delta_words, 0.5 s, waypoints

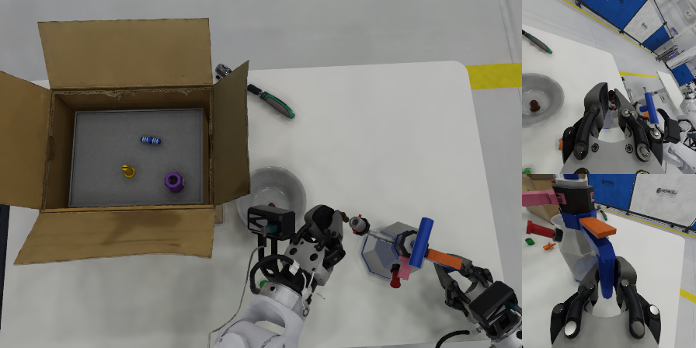R 329 874 59, -61 10 78, 78 -6 62, 17. L 115 746 121, 50 22 84, 71 -65 -26, 9. Camera 970, 0 97 25, 100 0 0

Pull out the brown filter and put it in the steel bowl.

R right 0 tipaway 0 close 17 L left 41 down 43 near 7 tipaway 1 ccw 8 tipleft 25 close 3
